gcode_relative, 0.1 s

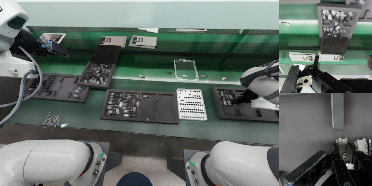R 375 -570 19, 1 4 -100, 4 100 4, 21. L 350 366 400, 51 -1 -86, 0 100 -2, 88. Camera 43 10 704, 47 7 -88, 8 -100 -3

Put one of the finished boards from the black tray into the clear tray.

T1 G91 G1 X-3.8 Y0.1 Z12.8 A0.0 B2.7 C0.0 S0.0
